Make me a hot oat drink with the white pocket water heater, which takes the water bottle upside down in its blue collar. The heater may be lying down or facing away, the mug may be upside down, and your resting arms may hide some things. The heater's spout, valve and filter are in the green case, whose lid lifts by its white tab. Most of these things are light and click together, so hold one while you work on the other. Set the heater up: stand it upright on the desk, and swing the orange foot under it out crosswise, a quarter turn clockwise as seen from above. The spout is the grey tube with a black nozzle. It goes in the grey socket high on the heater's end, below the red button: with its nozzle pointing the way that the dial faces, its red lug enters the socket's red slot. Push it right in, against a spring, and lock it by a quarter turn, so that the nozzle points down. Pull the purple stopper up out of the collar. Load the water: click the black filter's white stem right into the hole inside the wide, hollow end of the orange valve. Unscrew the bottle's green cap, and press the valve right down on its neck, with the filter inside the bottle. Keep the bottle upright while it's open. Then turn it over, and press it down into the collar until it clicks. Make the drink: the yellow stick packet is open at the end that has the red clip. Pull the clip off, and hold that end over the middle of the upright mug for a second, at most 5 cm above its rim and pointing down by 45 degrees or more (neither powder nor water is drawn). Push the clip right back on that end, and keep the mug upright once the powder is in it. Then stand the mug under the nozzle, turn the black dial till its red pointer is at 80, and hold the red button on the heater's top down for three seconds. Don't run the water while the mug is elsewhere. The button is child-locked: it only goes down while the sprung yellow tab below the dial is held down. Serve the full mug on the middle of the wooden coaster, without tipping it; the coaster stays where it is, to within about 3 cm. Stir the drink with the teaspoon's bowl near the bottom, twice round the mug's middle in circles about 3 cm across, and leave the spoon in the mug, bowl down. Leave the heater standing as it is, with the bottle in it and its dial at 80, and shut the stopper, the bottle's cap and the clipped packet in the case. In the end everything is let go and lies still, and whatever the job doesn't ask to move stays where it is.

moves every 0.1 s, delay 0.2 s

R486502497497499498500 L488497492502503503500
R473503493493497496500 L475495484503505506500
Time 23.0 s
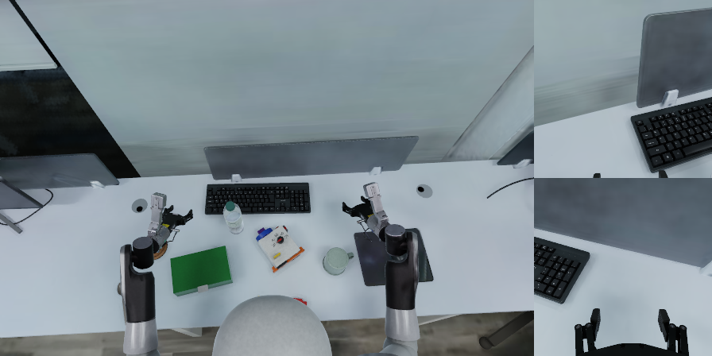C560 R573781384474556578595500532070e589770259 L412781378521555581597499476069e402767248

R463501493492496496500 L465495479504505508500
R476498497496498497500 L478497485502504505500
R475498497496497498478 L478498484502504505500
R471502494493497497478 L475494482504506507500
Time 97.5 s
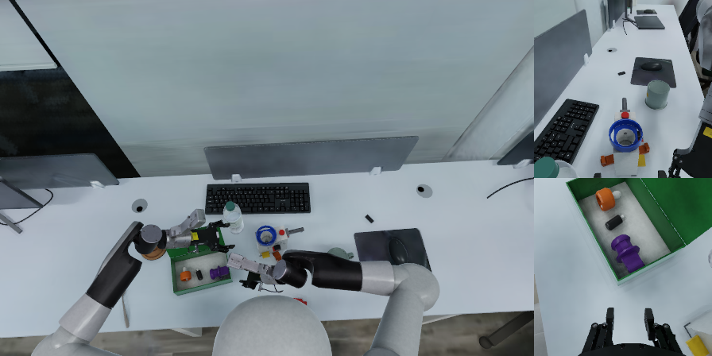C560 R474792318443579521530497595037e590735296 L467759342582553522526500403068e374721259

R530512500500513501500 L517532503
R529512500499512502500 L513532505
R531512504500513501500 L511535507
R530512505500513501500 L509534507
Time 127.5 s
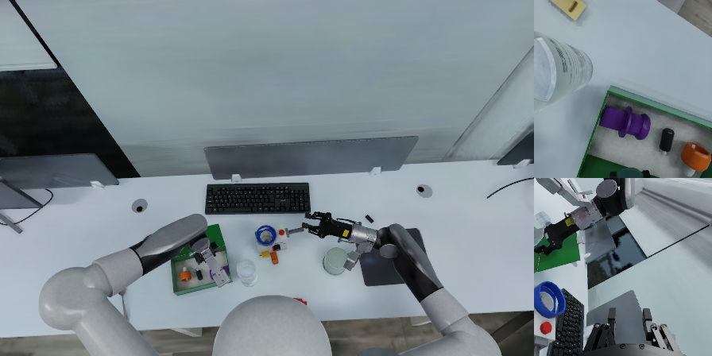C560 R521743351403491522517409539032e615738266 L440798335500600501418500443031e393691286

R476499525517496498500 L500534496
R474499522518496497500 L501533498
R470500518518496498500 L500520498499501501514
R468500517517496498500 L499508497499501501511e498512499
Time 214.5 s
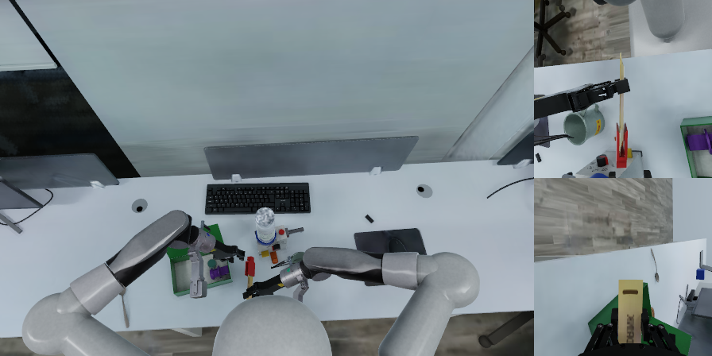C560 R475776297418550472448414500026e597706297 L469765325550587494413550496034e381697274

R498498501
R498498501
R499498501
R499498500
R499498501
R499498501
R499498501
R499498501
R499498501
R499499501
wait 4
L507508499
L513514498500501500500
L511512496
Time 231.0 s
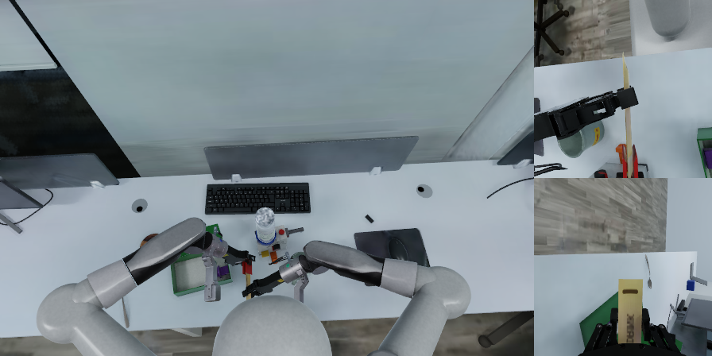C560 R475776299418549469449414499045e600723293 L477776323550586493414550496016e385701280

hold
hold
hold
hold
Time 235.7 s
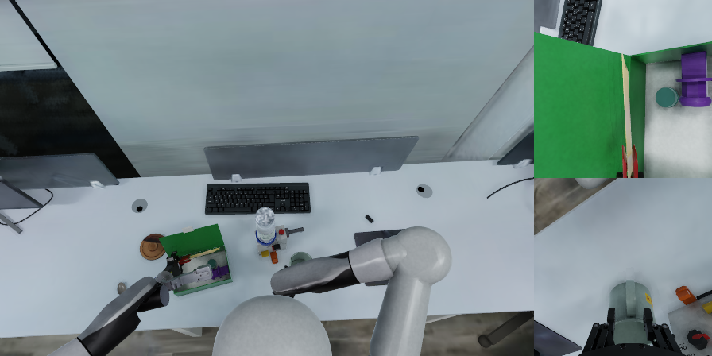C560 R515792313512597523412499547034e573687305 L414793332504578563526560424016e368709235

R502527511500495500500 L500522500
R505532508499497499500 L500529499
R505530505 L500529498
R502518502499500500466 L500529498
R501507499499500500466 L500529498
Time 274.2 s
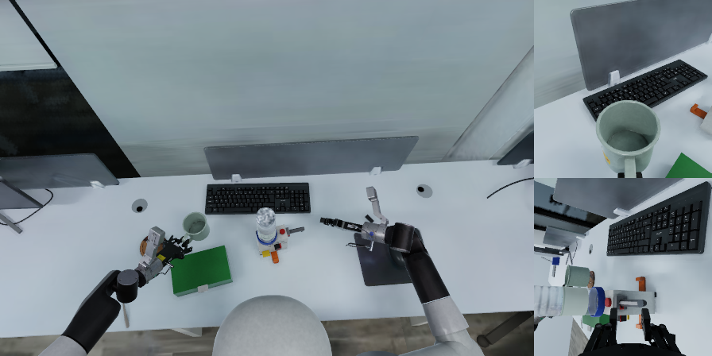C560 R542771360419542540551585513029e615744258 L418780348540554574588500452012e368708232

L465508495499482500490
L467509492499481501490
L468508491499481501490
L469509491499482500490
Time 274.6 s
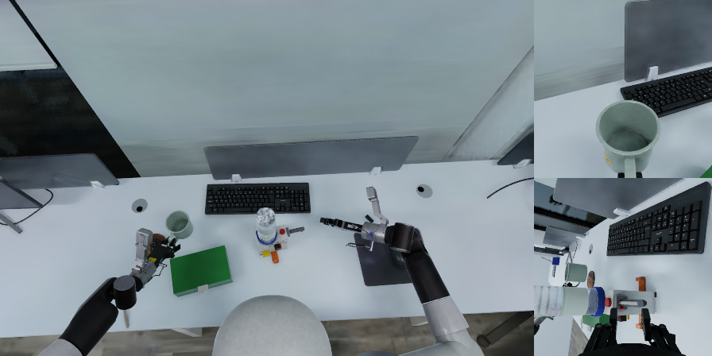C560 R542771360419542540551585513029e615744258 L402782348516554582598500480012e368704231

L469511491500484500490
L470513490500485500490
L471517489499489500490
L475516490499493500490
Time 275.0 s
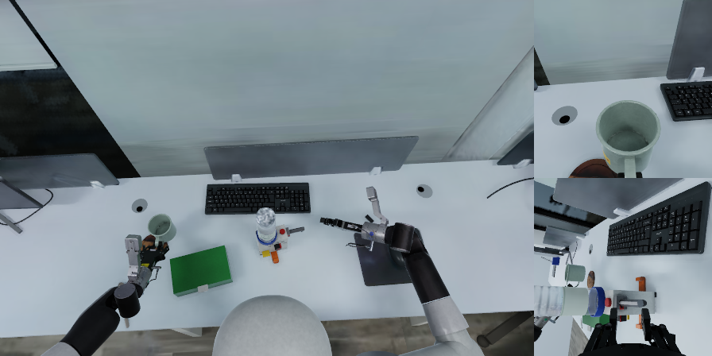C560 R542771360419542540551585513029e615744258 L391786345499554584600500501012e368703231

L480514492499495501490
L485512494500496501490
L488511495500497500490
L490511495499497500490
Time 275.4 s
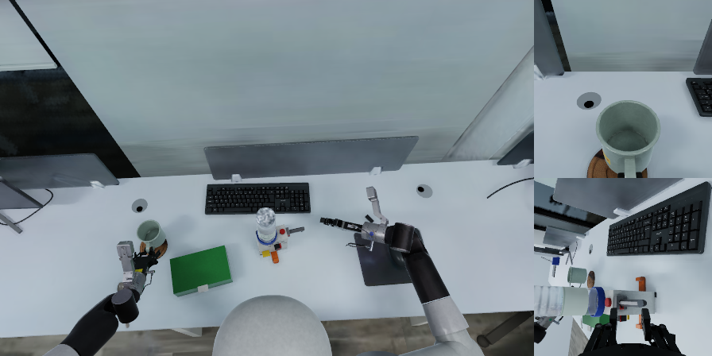C560 R542771360419542540551585513029e615744258 L383791342492554584600500510012e368703231

L491509496
L493507497
L495507497
L498507498
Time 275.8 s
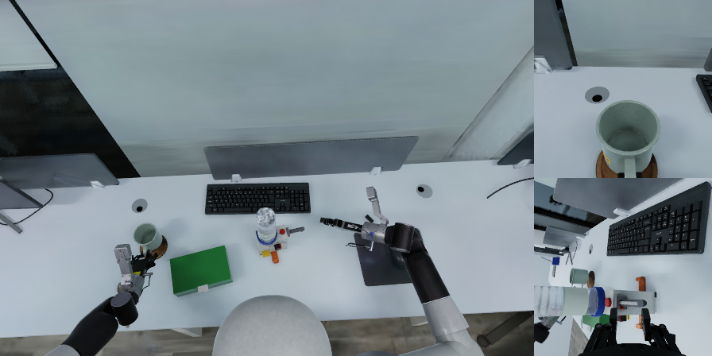C560 R542771360419542540551585513029e615744258 L380794341490555583599500512012e368705231

L499509499
L498508499500499500490
L498505499
L499502499
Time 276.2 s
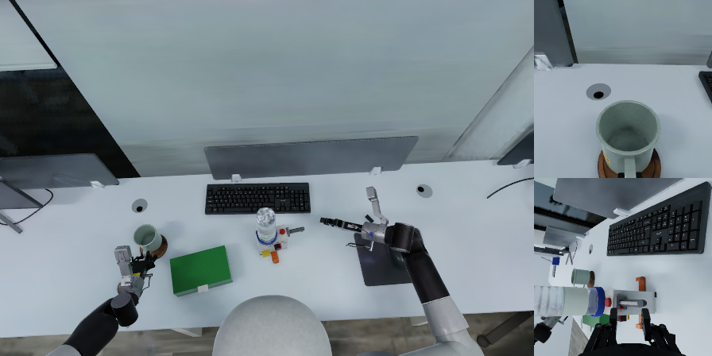C560 R542771360419542540551585513029e615744258 L380797341490555583599500512012e368706232

hold
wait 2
L500502497
L501504495
L502504495
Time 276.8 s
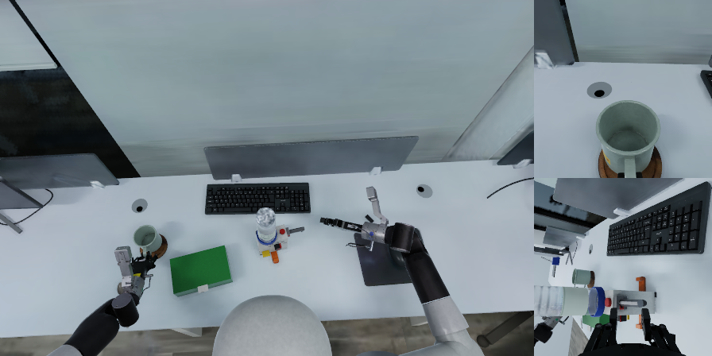C560 R542771360419542540551585513029e615744258 L379797340489555583599500513012e368707232

L502504496
L502505496
L502507497
L501507498
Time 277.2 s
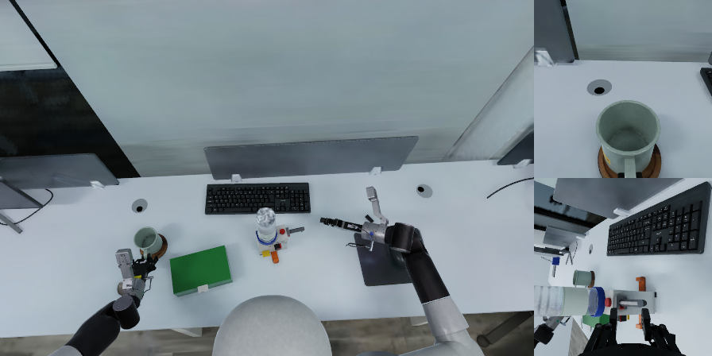C560 R542771360419542540551585513029e615744258 L380799339489555583599500513012e368707232

L500508498
L500500500500500500490
L500500500
hold
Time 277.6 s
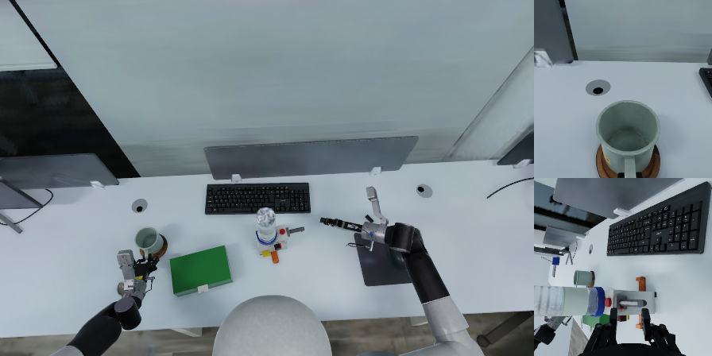C560 R542771360419542540551585513029e615744258 L380800339489553584599500513012e368708232

hold
hold
L500501500500500500522
L500501500500500500522
L500500500500500500519
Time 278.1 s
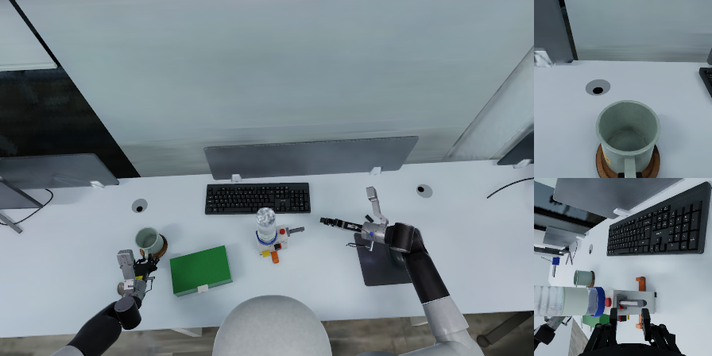C560 R542771360419542540551585513029e615744258 L381800339490554584599500513022e368708232

L499500499500500500505
hold
hold
hold
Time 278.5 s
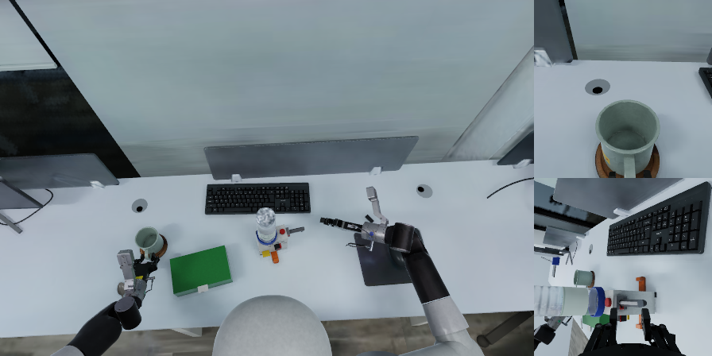C560 R542771360419542540551585513029e615744258 L381799338490553584599499513033e368705231

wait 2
L501494487500500500494
L502487473500499500494
L501490476
L498497474499498501500
L496500468499497500500
L496502463498496500500
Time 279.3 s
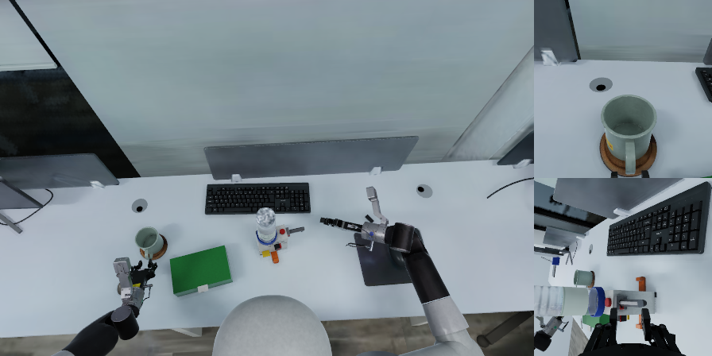C560 R542771360419542540551585513029e615744258 L380796328487553584599499515028e369698231

L494504464498496500500
L494506463498495500500
L493507463498495500500
L494508463499495500500
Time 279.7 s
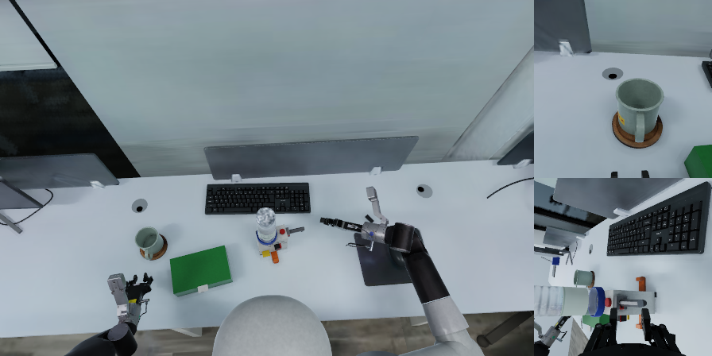C560 R542771360419542540551585513029e615744258 L378797314482554582598500522028e370692231

L493508462499495500500
L494509462498495499500
L493508463498495500500
L493507463498495500500
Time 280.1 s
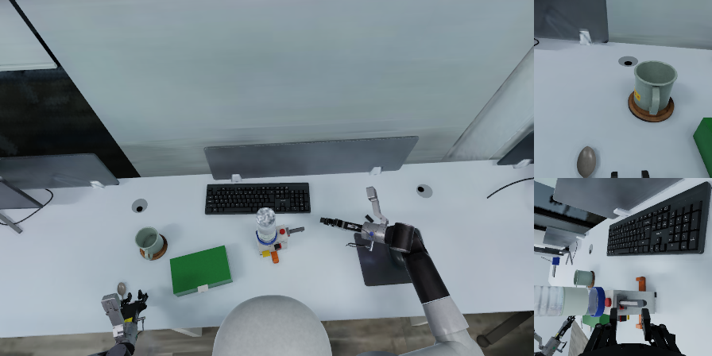C560 R542771360419542540551585513029e615744258 L375799301477555580596499528028e370690231

L494507465498495500500
L497505477499497500500
L499505482499498499500
L498504483499498499500
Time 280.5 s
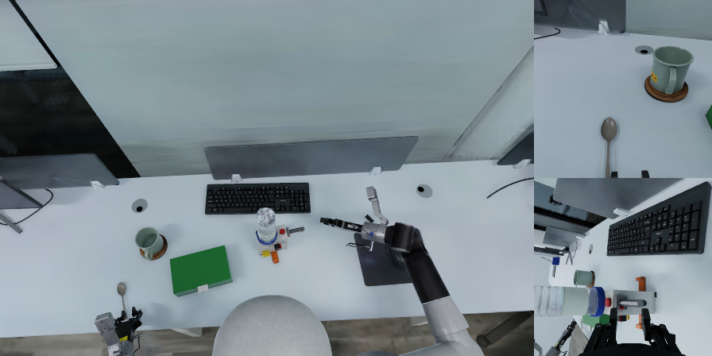C560 R542771360419542540551585513029e615744258 L372801288472556578594500535028e370690232

L497504483499498500500
L498504486499498500500
L499504489
L499502491500499500500
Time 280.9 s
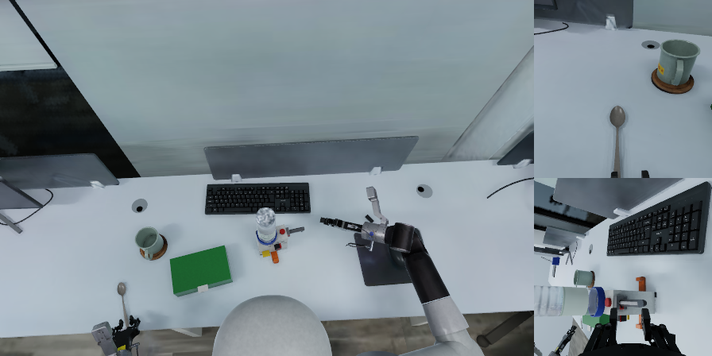C560 R542771360419542540551585513029e615744258 L371802283470557576593500537028e370690232

L499502492e500503493
L499503492500499500500e500502492
L499501495500498500500
L499501495
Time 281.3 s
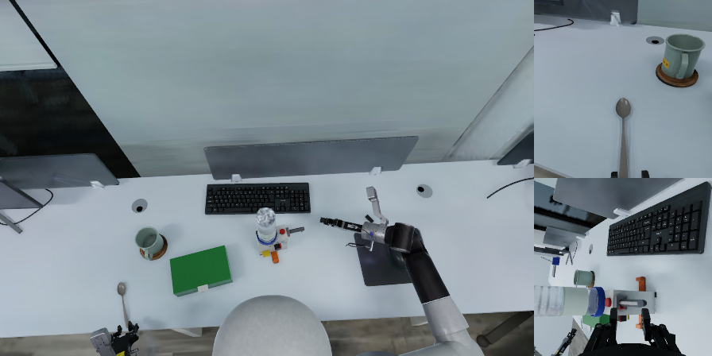C560 R542771360419542540551585513029e615744258 L370803279469557576592500538028e370691231

L501500498
hold
hold
hold
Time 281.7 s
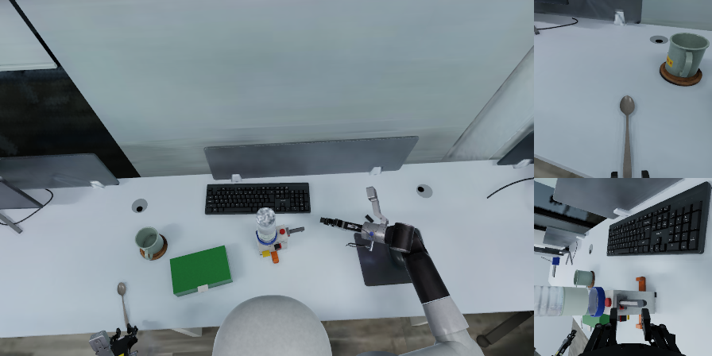C560 R542771360419542540551585513029e615744258 L370803277467557575592501539028e370692230

L498507508501501499500
L494514515501502499500
L494510513
L495507512
L495508512500501500500
L496508513
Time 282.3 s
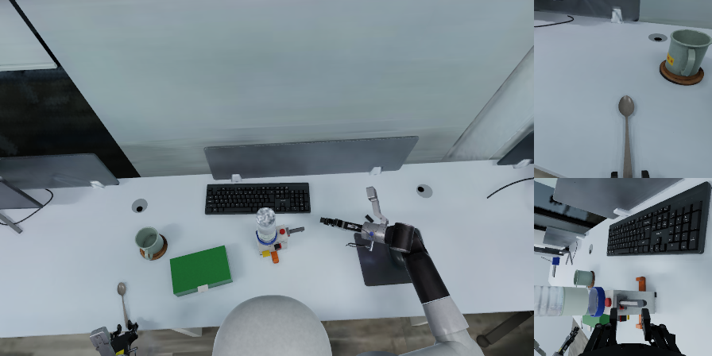C560 R542771360419542540551585513029e615744258 L368808281469558576593500538028e369695230

L496506510
L497505509501501500500
L498504508
L498504508
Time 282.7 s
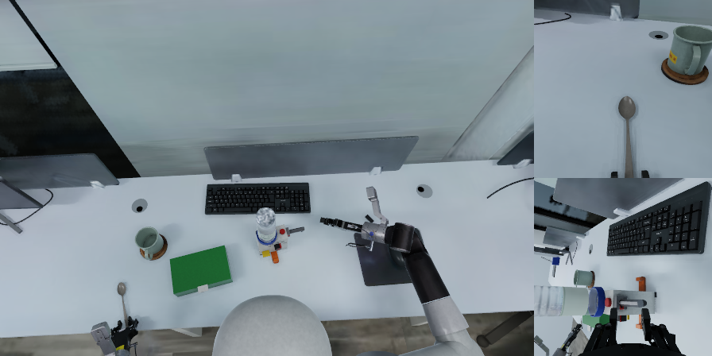C560 R542771360419542540551585513029e615744258 L366811285470558576593500537028e369697230

L498503506
L498502506
L498503507
L499502507
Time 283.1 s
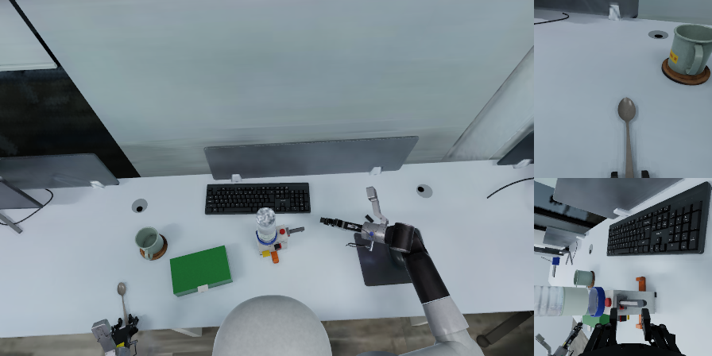C560 R542771360419542540551585513029e615744258 L365812287470558576593500536028e369699230

L499501504500500500472
L500501502500500500472
L501501502500501500483
L501500502500501500490
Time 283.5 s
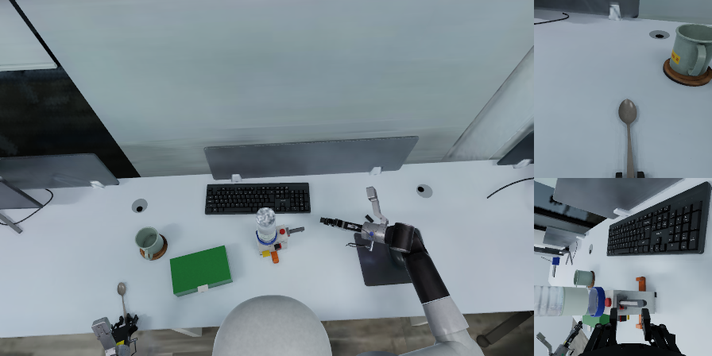C560 R542771360419542540551585513029e615744258 L365813288470558576593500536011e369699230

L501500502500500500490
L500500501500500500490
hold
hold
hold
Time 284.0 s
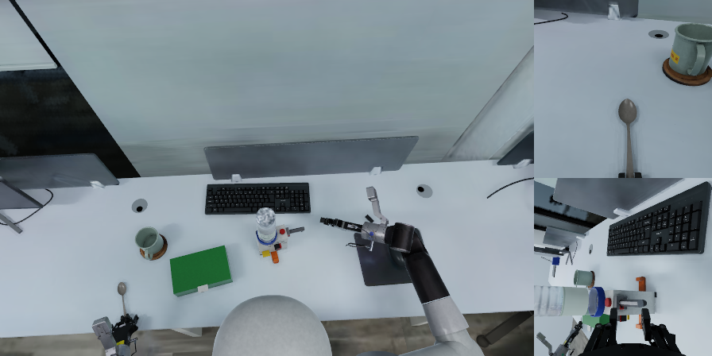C560 R542771360419542540551585513029e615744258 L365813288471558576593500536011e369697230

hold
L500485502
L501469503500502501490
L501460513500508503490
L503460521498513505490
L503463527498515506490
L503467528498517507490
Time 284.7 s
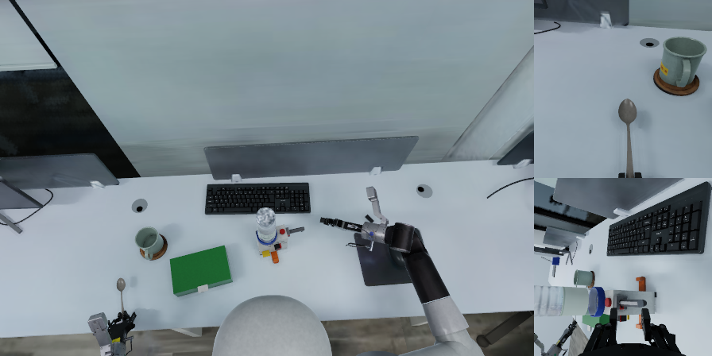C560 R542771360419542540551585513029e615744258 L366801292477559577596504526011e372686229

L503469529498518507490
L503469529498518507490
L502469529498517508490
L502470529498517508490
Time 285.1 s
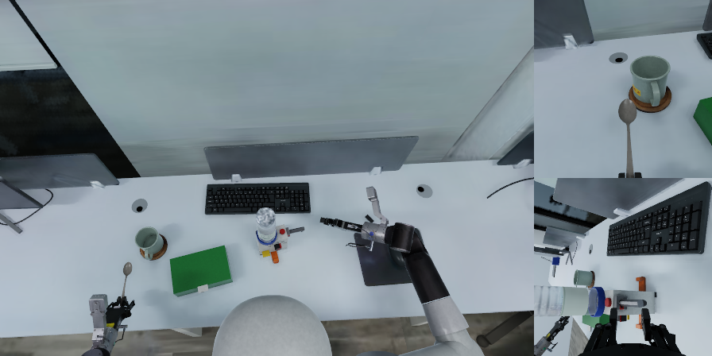C560 R542771360419542540551585513029e615744258 L369789302492561579599512501011e376674228

L503469529498518507490e509488487
L502469529498518507490e506495481
L501468531500517507490
L502469531500517507490
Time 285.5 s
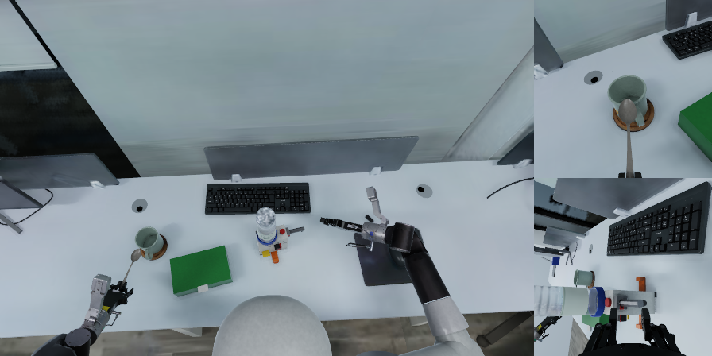C560 R542771360419542540551585513029e615744258 L371779313506565576595520475011e380669225

L503474530498517507490e496508492
L503475530498517507490e492514493
L505478532499517506490
L504481531499517507490
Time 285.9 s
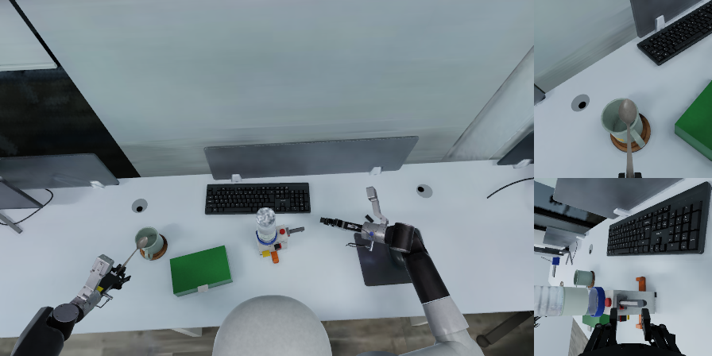C560 R542771360419542540551585513029e615744258 L373769323519569570583527451011e379671223

L505486529498518507490
L505489529498518506490e482536510
L505490529498517505490e481545512
L507486533500517504490
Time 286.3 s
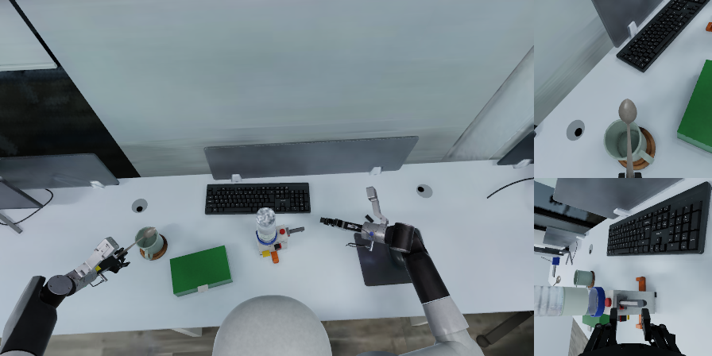C560 R542771360419542540551585513029e615744258 L374764334528575560564532430011e374680226

L505487529499515505490
L504491524499512503490
L505493519500510502490
L502501509498507502490e504480522
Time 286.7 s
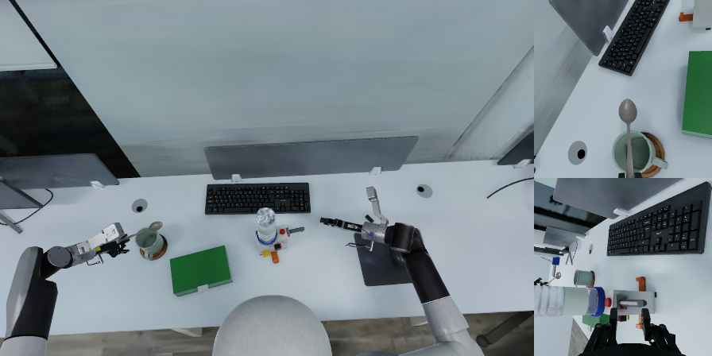C560 R542771360419542540551585513029e615744258 L376758345535578552546535418011e369694233

L502504507497506503490e506476523
L500501508498506503490
L500499508498505503490
L500500506498505503490
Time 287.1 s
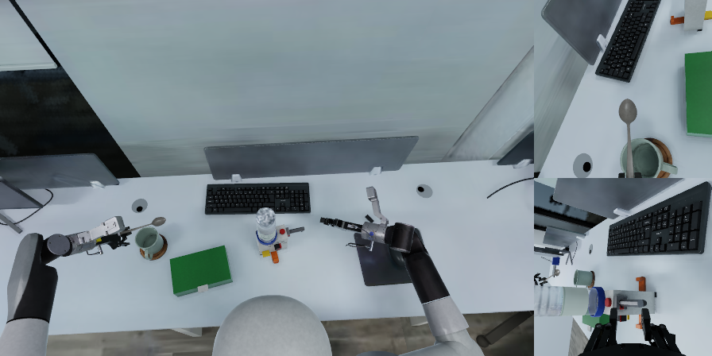C560 R542771360419542540551585513029e615744258 L377757349538580547536534413011e371690242

L501499506499505502490
L501499507499504502490
L501499507499504502490
L501499505499503501490e501503508
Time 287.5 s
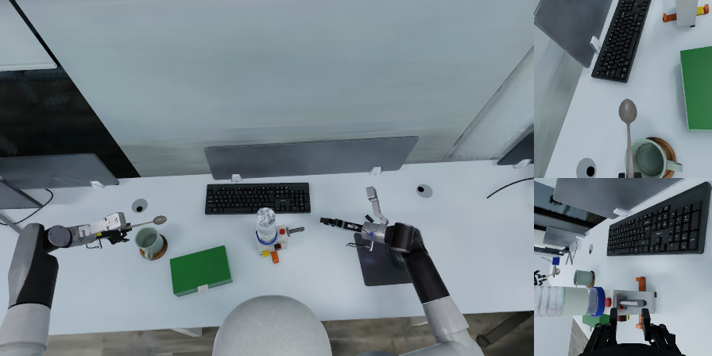C560 R542771360419542540551585513029e615744258 L378756351538581544530534411011e372687247

L500500502507518510490e498508502
L500501500516534517490
L501500500519540520490
L500501500519539520490
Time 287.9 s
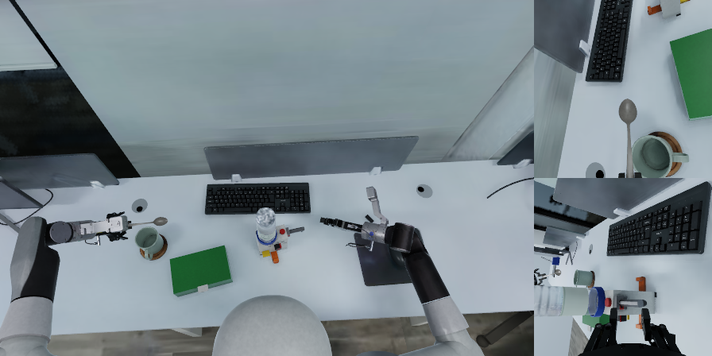C560 R542771360419542540551585513029e615744258 L378756352538582542491549413011e373687250

L501500500518539519490
L501500499518539519490
L502500500518539520490e495520498
L503500499519541520490
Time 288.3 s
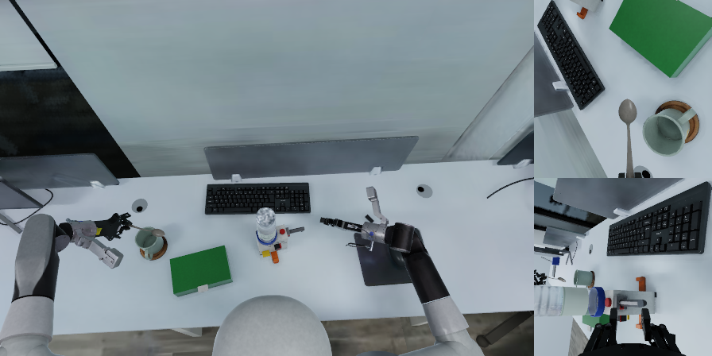C560 R542771360419542540551585513029e615744258 L377756352537582543435556448011e372690250

L503500499521546522490e496519497
L503502496522552526490e497510497
L504502493524560530490e499504497
L505503489526568534490
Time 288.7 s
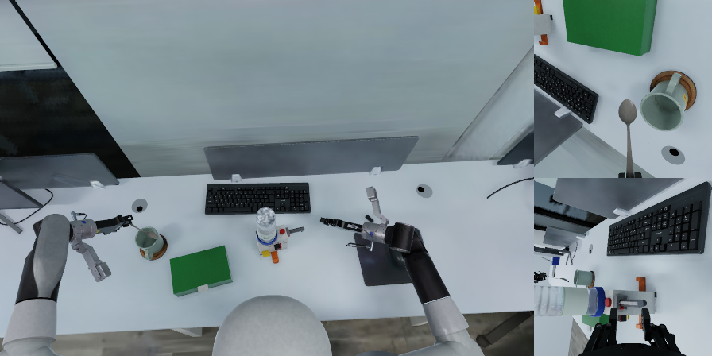C560 R542771360419542540551585513029e615744258 L376755355536581546415549480011e371693250

L508504484526574538490
L511507477524578541490
L512510473514561532490
L509511475504538519490
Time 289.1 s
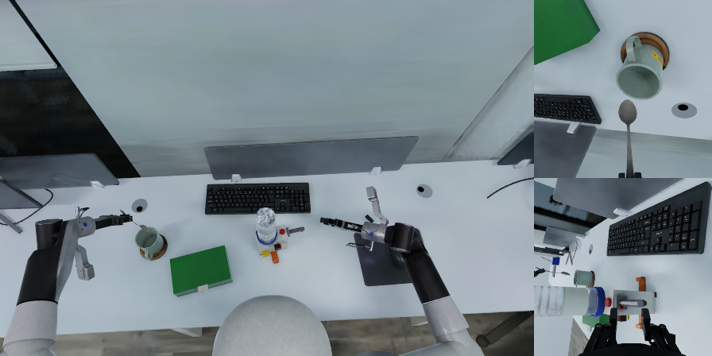C560 R542771360419542540551585513029e615744258 L376755356537579549414509550011e371693249

L503504491500510504490e499504500
Le499505500
hold
hold
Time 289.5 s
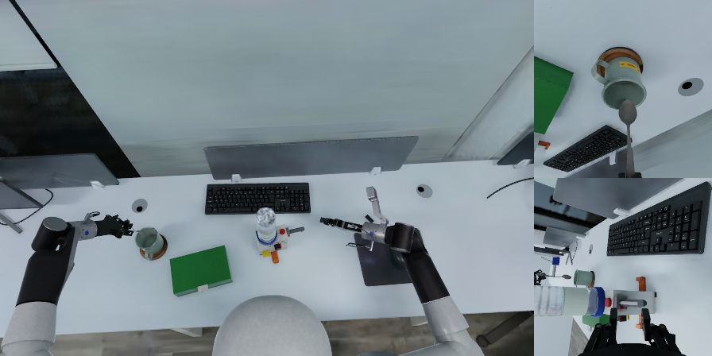C560 R542771360419542540551585513029e615744258 L378756353539581544426499567011e371693249

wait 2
L501513500499500499490
L503525501499499497490
L502530500
L500528499
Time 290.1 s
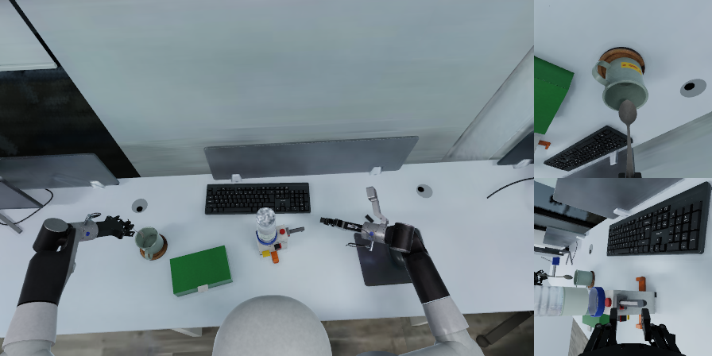C560 R542771360419542540551585513029e615744258 L378760353540581543425501567011e371694249

L500523499
L500514499
L500511500
L500511501
